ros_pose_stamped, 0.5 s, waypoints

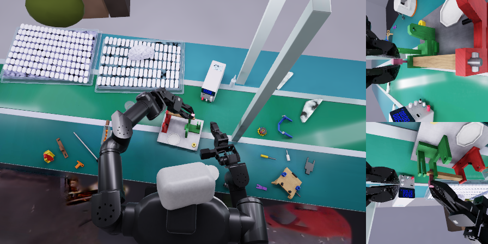R 482 -136 170, 85 30 -43, 46 0 89, 0. L 536 -29 142, -13 -69 -71, 98 -20 1, 14. Camera 49 -5 1389, 34 2 -94, 5 -100 0
right_pose: {position: {x: 0.4825, y: -0.1362, z: 0.1697}, orientation: {x: 0.539, y: 0.653, z: 0.457, w: 0.273}}
right_gripper: {position: 0.0000}
left_pose: {position: {x: 0.5360, y: -0.0285, z: 0.1422}, orientation: {x: 0.716, y: 0.586, z: -0.292, w: 0.243}}
left_gripper: {position: 0.0138}

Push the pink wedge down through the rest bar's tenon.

right_pose: {position: {x: 0.4825, y: -0.1363, z: 0.1696}, orientation: {x: 0.539, y: 0.653, z: 0.457, w: 0.272}}
left_pose: {position: {x: 0.5355, y: -0.0269, z: 0.1320}, orientation: {x: 0.716, y: 0.587, z: -0.291, w: 0.240}}
left_gripper: {position: 0.0000}
